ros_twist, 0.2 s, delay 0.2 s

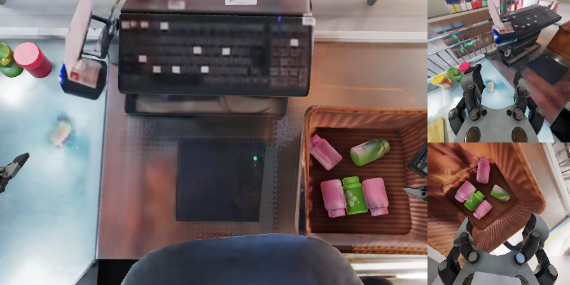R 317 -413 207, 47 29 -84, 74 -64 20, 111. L 380 387 254, 77 -60 -21, -62 -79 -3, 65. Camera 193 7 958, 24 -1 -97, -4 -100 0

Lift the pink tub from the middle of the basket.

right_twist: {linear: {x: -0.059, y: 0.049, z: -0.108}, angular: {x: -0.66, y: 0.40, z: 0.69}}
right_gripper: {position: 0.110}
left_twist: {linear: {x: 0.047, y: -0.137, z: -0.063}, angular: {x: -0.04, y: -0.11, z: -0.64}}
left_gripper: {position: 0.065}
